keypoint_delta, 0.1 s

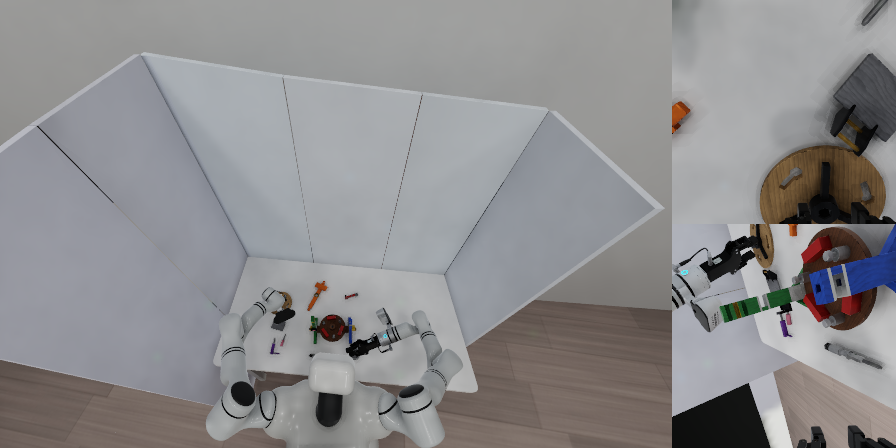R 39 1188 270, -90 37 -24, 42 87 -25, 28. L -323 1296 533, -14 94 31, -91 0 -41, 42. Camera 1334, -1 77 63, 100 2 0

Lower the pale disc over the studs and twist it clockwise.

R500500500502504499499496502 L501506501505499503497499499
